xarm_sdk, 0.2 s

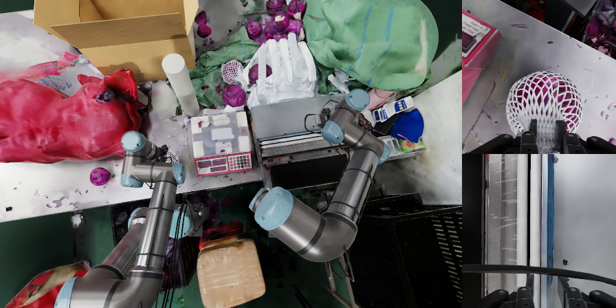R 437 -399 209, 0 0 -100, 99 17 0, 31. L 294 371 157, 0 1 -100, -57 82 1, 26. Camera 91 30 1216, 21 0 -98, 1 -100 0
right.set_servo_cartesian([437.3, -398.9, 209.3, 180.0, 0.3, 99.8])
right.set_gripper_position(303)
left.set_servo_cartesian([294.4, 371.4, 156.7, 179.6, 0.1, -145.1])
left.set_gripper_position(250)

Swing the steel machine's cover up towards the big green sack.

right.set_servo_cartesian([437.4, -397.9, 193.6, 180.0, 0.2, 99.8])
right.set_gripper_position(305)
left.set_servo_cartesian([294.6, 371.2, 157.0, 179.6, 0.2, -145.1])
left.set_gripper_position(0)
